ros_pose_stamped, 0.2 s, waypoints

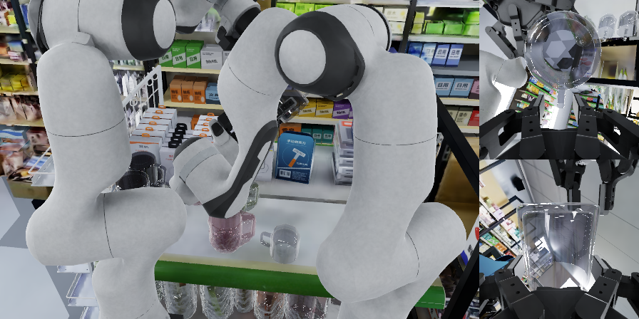R 407 -60 372, 56 -72 42, -68 -11 72, 79. L 440 -51 466, -51 -69 -52, 86 -43 -29, 37. Camera -472 -45 838, 81 10 -58, 12 -99 0
right_pose: {position: {x: 0.4067, y: -0.0598, z: 0.3724}, orientation: {x: 0.539, y: 0.003, z: 0.513, w: 0.669}}
right_gripper: {position: 0.0786}
left_pose: {position: {x: 0.4397, y: -0.0515, z: 0.4657}, orientation: {x: 0.701, y: 0.517, z: -0.470, w: 0.142}}
left_gripper: {position: 0.0368}

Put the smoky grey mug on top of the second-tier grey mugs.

right_pose: {position: {x: 0.4069, y: -0.0596, z: 0.3732}, orientation: {x: 0.543, y: 0.002, z: 0.512, w: 0.666}}
right_gripper: {position: 0.0386}
left_pose: {position: {x: 0.4377, y: -0.0540, z: 0.4529}, orientation: {x: 0.705, y: 0.519, z: -0.458, w: 0.155}}
left_gripper: {position: 0.0331}
